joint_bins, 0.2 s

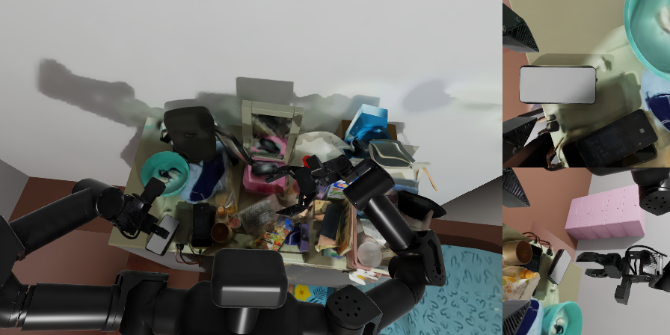R joints -56 -56 38 -118 -53 33 75, 331 -43 291, -34 84 -42, 93 37 -1, 102. L joints -11 125 -14 -137 141 56 27, 232 338 125, 1 0 -100, -33 -94 0, 79. Camera 35 -7 1129, 43 3 -90, 10 -99 2

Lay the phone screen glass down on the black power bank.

done
